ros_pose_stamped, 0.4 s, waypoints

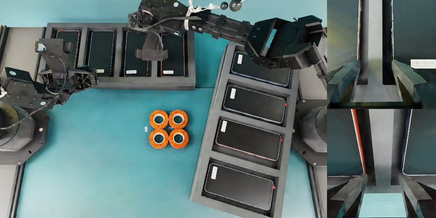R 328 39 65, 34 1 -94, 0 100 1, 36. L 183 274 70, 71 0 -71, 0 -100 0, 35. Camera -136 5 694, 29 1 -96, 0 -100 -1
right_pose: {position: {x: 0.3284, y: 0.0394, z: 0.0654}, orientation: {x: 0.002, y: 0.985, z: 0.004, w: 0.174}}
right_gripper: {position: 0.0356}
left_pose: {position: {x: 0.1831, y: 0.2736, z: 0.0698}, orientation: {x: 0.924, y: 0.001, z: 0.383, w: 0.001}}
left_gripper: {position: 0.0355}

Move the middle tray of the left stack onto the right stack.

right_pose: {position: {x: 0.3283, y: 0.0392, z: 0.0663}, orientation: {x: 0.001, y: 0.984, z: 0.003, w: 0.176}}
right_gripper: {position: 0.0000}
left_pose: {position: {x: 0.1829, y: 0.2739, z: 0.0703}, orientation: {x: 0.924, y: 0.001, z: 0.382, w: 0.002}}
left_gripper: {position: 0.0000}
